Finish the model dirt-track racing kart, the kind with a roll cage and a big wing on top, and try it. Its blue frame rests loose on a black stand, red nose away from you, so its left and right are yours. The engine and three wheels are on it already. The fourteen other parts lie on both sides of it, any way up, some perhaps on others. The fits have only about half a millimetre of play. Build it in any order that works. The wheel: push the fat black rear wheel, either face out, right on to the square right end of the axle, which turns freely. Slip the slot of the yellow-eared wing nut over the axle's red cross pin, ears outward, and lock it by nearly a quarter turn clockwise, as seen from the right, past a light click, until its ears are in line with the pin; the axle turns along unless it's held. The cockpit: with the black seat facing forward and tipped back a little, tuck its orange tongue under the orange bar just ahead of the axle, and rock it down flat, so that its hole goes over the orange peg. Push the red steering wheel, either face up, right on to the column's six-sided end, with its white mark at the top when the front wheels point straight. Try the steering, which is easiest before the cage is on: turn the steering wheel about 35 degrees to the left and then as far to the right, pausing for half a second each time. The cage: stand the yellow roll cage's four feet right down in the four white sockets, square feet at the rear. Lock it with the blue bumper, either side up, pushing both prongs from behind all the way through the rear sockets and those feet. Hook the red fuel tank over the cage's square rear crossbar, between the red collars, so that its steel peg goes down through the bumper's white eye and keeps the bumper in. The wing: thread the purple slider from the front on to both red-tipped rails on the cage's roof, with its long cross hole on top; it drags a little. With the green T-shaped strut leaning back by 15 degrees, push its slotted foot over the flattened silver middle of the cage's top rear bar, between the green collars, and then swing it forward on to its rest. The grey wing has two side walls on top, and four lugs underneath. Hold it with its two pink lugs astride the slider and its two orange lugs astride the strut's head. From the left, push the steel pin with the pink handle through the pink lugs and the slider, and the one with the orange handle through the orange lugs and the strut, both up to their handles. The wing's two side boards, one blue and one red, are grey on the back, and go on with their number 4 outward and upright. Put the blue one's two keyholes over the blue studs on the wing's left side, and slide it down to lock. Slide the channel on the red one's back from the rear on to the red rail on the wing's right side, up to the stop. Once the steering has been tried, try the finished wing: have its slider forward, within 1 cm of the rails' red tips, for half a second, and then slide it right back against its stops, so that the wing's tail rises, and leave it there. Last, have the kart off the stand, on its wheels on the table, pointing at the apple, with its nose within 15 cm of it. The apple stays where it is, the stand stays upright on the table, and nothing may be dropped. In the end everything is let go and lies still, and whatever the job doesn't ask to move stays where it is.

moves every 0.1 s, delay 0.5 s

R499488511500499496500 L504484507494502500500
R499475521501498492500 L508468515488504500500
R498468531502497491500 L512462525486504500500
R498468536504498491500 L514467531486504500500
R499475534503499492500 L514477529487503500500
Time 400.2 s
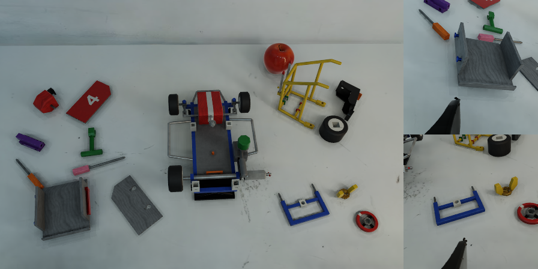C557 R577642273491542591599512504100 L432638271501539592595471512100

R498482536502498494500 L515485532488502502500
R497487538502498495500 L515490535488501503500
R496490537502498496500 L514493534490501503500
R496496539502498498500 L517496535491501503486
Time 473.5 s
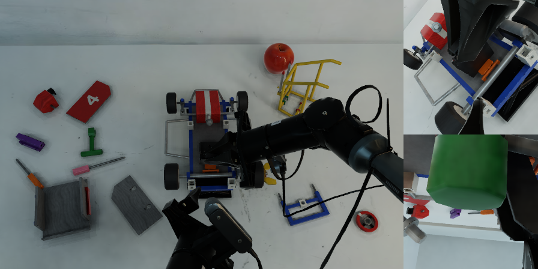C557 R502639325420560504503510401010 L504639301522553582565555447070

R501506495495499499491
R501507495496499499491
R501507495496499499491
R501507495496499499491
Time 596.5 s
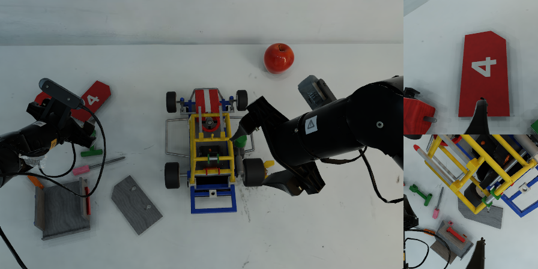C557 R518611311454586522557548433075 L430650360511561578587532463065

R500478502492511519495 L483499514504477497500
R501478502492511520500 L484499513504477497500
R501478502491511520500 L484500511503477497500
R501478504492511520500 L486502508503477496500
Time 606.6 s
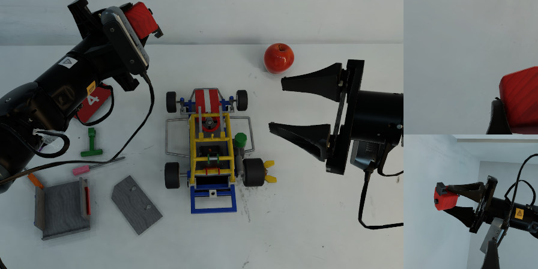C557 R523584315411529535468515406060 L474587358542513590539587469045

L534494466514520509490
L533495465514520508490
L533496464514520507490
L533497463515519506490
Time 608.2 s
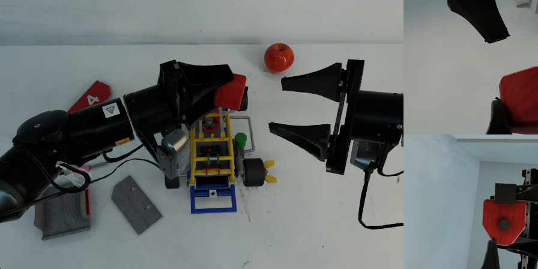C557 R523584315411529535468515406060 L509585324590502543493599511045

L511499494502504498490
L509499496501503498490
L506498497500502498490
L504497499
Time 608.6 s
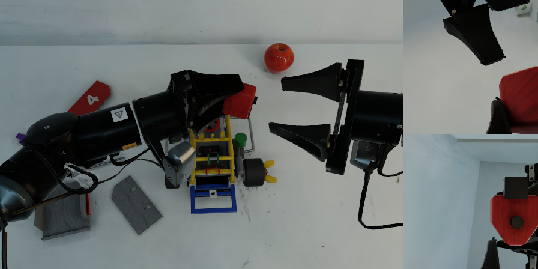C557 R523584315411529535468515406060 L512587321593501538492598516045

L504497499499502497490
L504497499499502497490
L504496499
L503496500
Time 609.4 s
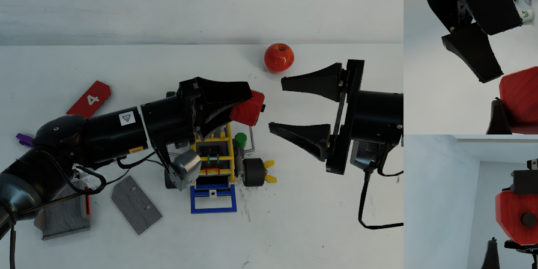C557 R523584315411529535468515406060 L515588319594500534493598519045

hold
hold
hold
R492503504
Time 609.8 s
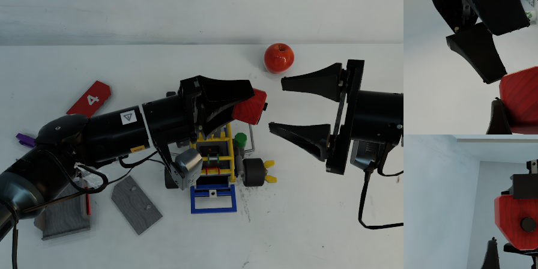C557 R523584315411529535468515406060 L515587319594499533494598519045

R486505508500500499500
R484506509
R484505507
R486505505
R488504504
R489504504
R491503503501500499500
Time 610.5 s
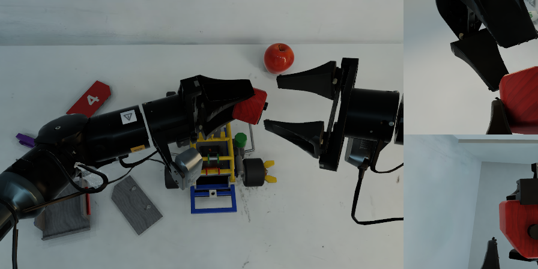C557 R521585317411529536467515407060 L515587319594499533495598518045

R491503502
R491503502
R491503502
R494502501
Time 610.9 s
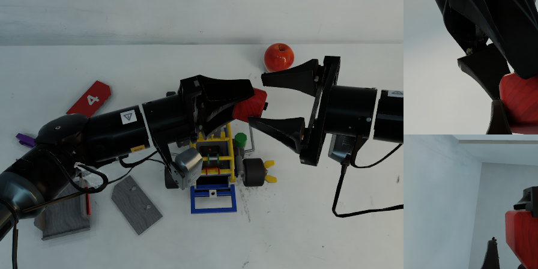C557 R517586319411529536467515407060 L515587319594499533495598518045

R496501500
R498500499
R498500499
R498500499
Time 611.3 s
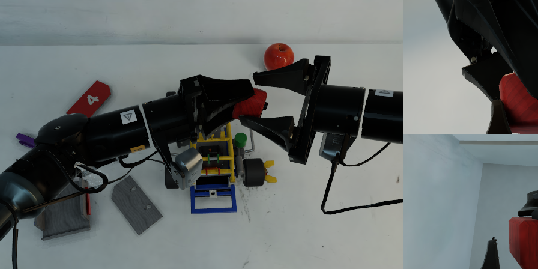C557 R515587320412530536467515407060 L515587319594499533495598518045

R498500499
hold
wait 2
R500501500500500499460
R500501500500500499460
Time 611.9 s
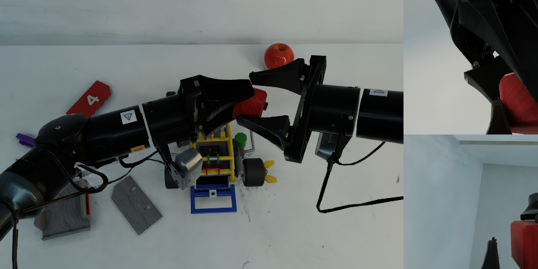C557 R514587320412530536467515407060 L515587319594499533495598518045

R500501500500500499460
R501501500500500499460
R501501500500500499460
R501501500500500499460
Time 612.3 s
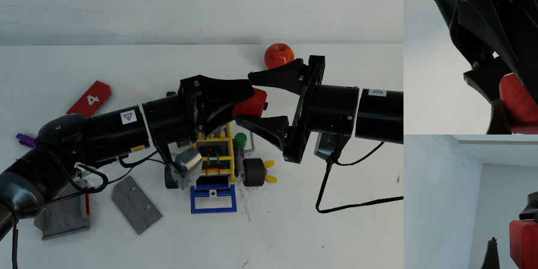C557 R513587320412529536467515407053 L515587319594499533495598518045

L500501500500500501514
L500501499500500501511
L492501497500500501509
L486502496
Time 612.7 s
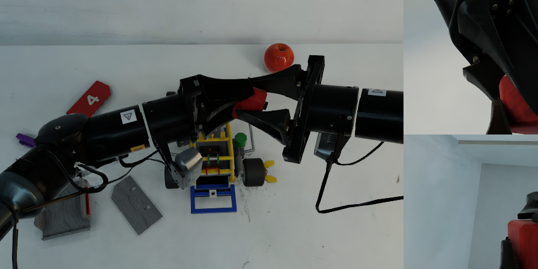C557 R513587320412530536467515407042 L515587319594499533495598518045

L482502494
L485502497
L486502497
L487502497
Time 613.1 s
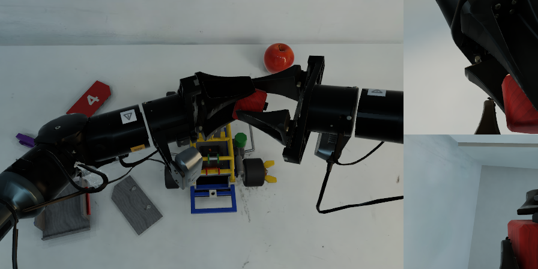C557 R513588320412531536468516407042 L515586319594499533495598518055

L487503497
L487503497
L488503497
L487503497
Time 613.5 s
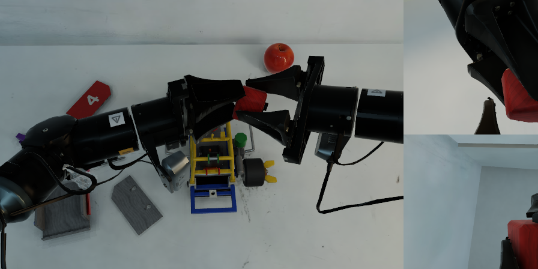C557 R513588320412531536468516407042 L512586318595499532495598519055

L489503498
L492502498
L495502499
L496502499
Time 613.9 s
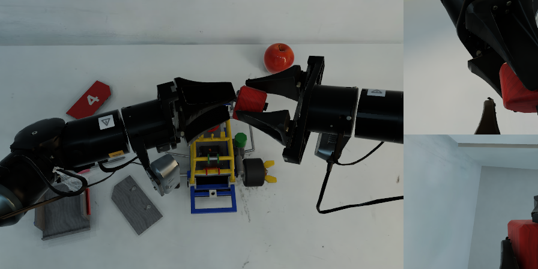C557 R513588320412531536468516407042 L509586317595499532495598518055

L496503500
L496503500
L497502500
L498501500
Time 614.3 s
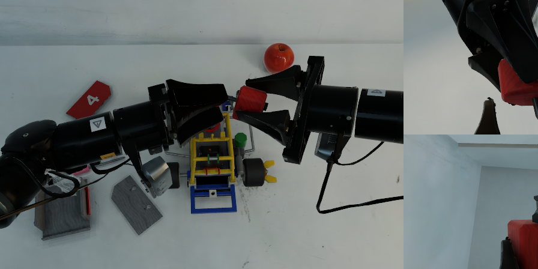C557 R513588320412531536468516407042 L507586316595498532495598519055

hold
hold
hold
hold
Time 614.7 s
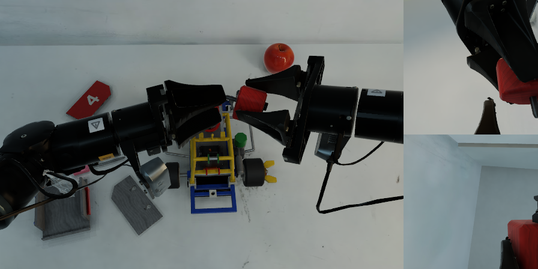C557 R513588320412531536468516407042 L506587316595499533495598518055

L489504491498497502500
L477508482496495504500
L472509478495494505500
R496507498502497496490 L473517479493492506500
R492514496503495492490 L476524480492491507500
R489520494504493489490 L477530480491490508500
R491519496504494490490 L482524487493492506500
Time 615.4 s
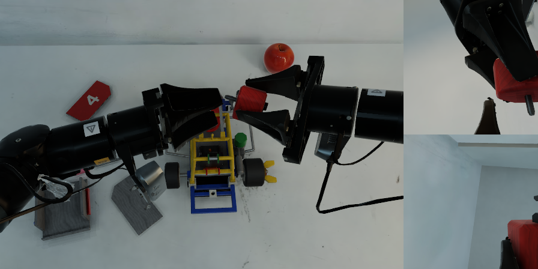C557 R513588320412531536468516407042 L504587314594500534493598517055

R493520496505493489490 L483526489494492506500
R493520495506492488490 L483530488494491507500
R492522493507491487490 L481536486493490508500
R494518495505493490490 L485529490494491506500
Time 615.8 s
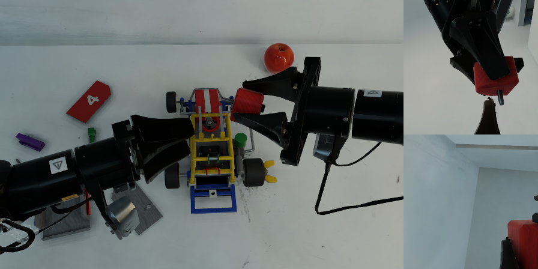C557 R511590319412534533472518406042 L494593304590511541485599507055

R494518495505493490490 L486530492495492506500
R494519494506492489490 L485533492495491506500
R493521493507490488490 L483539491494491507500
R496518495506492490490 L486531494496493506500
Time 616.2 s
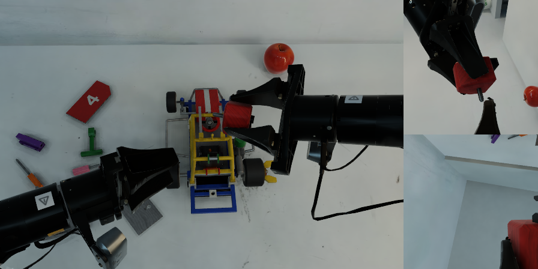C557 R509594317413540529479525405042 L489601299586518547479598500055

R496519494506491490490 L487531496497493506500
R496519493506491489490 L488534497497493507500
R495521492506489488490 L486539497497492508500
R497518494505491490490 L489530498498494507500
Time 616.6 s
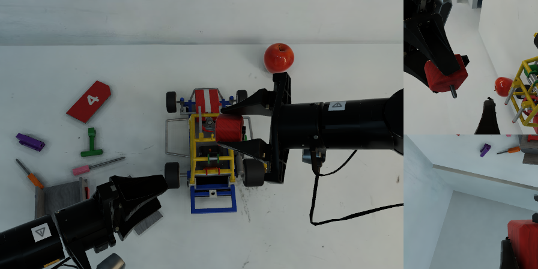C557 R506599315415547525489531406042 L485612294581528552473596491055

R498520494506490489490 L492532501498496507500
R497522493508489487490 L494536505498497508500
R498521493507489487490 L495534506498497507500
R498524492508487486490 L497523504499498505500
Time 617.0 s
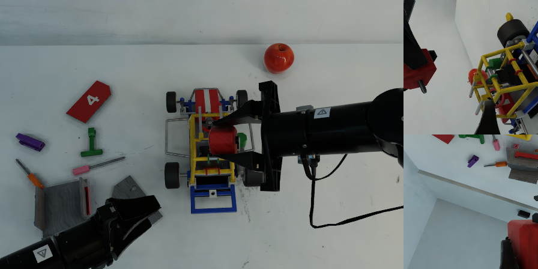C557 R505604313418553521500537407042 L481623291574536556468593483055

R498526491509485484490 L499512503
R499529491511483483490 L500506501
R500530491511483482490 L501505501
R502529493511483482490 L501505500
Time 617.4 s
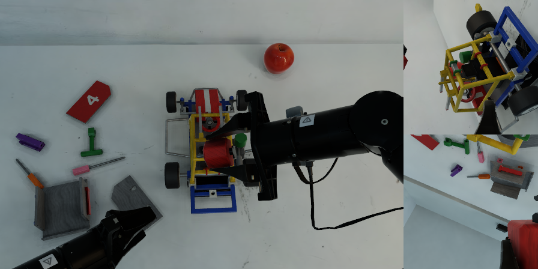C557 R503609310422561515514541410042 L478634291569543559462590479055

R503528493511482482490 L501505500
R504527495511482482490 L500504500
R505526496511482482490 L500503500
R506525497512482481490
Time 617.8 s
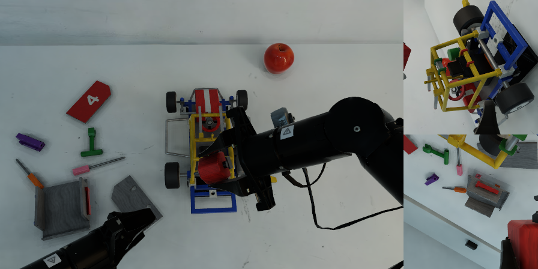C557 R502616307430571510534545418042 L477637292567544560460589479055

R507525498512482481490
R507523500512483482490
R508522502512483482490
R508520504512483482490
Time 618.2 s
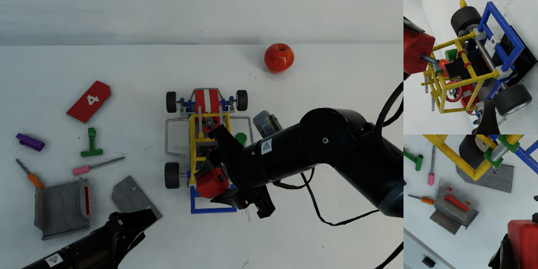C557 R501624304441581506556546431042 L477638292567545559459589478055

R508519506512483481490
R508517508513483481490
R509515509513483481490
R509513511514484482490
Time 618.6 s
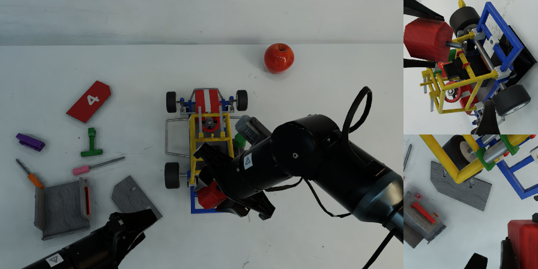C557 R502631302455589506575541448042 L477638292567545559459589478055

R508511512514484482490
R506509515515484482490
R505506517516485482490
R504504518516486483490
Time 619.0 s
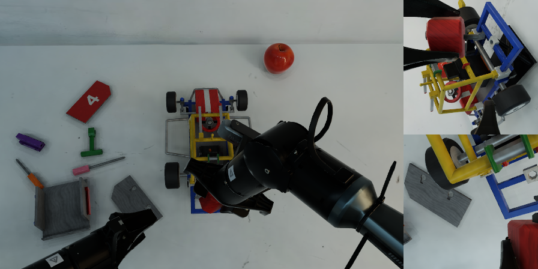C557 R503636303470595511589532467042 L477638292567545559459589478055

R503503518515488485490
R502502517513489488490
R501503514510492492490
R499505511508494494490
